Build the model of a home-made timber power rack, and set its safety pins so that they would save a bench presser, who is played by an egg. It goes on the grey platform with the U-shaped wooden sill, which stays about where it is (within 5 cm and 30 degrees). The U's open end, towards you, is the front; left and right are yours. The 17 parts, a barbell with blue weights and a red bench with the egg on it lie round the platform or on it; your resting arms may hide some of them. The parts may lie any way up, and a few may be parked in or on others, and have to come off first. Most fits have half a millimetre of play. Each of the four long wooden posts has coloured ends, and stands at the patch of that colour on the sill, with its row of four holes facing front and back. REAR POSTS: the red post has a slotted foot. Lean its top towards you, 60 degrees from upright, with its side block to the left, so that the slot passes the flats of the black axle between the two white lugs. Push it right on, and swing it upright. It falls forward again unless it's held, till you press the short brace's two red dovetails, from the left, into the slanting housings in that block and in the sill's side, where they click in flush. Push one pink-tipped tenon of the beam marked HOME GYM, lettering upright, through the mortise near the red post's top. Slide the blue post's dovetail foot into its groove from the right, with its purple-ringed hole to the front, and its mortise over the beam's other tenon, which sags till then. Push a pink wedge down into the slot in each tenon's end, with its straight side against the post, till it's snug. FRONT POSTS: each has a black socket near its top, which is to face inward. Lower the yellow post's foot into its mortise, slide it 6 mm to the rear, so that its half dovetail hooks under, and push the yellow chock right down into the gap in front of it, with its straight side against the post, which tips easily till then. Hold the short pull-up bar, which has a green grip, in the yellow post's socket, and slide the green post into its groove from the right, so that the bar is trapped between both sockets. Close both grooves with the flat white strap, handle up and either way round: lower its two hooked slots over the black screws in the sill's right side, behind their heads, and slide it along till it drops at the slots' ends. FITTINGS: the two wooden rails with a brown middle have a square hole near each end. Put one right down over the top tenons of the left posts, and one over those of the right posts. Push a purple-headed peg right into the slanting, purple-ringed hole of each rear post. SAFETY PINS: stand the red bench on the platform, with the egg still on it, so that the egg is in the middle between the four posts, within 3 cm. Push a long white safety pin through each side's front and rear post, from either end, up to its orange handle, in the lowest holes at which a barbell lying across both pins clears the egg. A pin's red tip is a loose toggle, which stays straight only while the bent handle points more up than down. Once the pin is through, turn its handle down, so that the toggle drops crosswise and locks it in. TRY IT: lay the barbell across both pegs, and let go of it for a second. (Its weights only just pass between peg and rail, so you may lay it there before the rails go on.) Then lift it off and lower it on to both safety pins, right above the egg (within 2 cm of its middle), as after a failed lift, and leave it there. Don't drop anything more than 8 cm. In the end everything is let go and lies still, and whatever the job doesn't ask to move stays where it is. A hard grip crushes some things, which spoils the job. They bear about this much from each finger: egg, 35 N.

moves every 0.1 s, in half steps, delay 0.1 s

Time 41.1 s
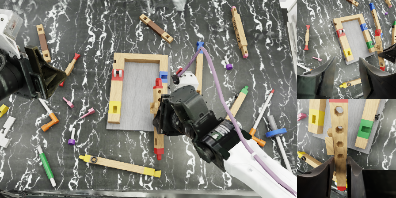C570 R508674302458573554590541515020 L456625314550549571587467462038

R428396550535496526490 L576444498509524480500
R428388548536498530490 L568452503509520482500
R430384544536498530490 L564458505507518484500
R422374542538496534490 L572458506507520482500
R432384540536496530490 L560462507507516484500
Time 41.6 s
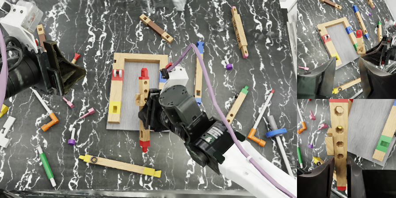C570 R498664305449561560585547524020 L468622314561545565579462453038

R432378536536496532490 L542464502507512486500
R434374531536496534490 L526464499507508488500
R429366528536496536490 L520466497507508490500
R437372527534496534490 L518468497508508492500
R443374525532498532490 L518468497508508492500
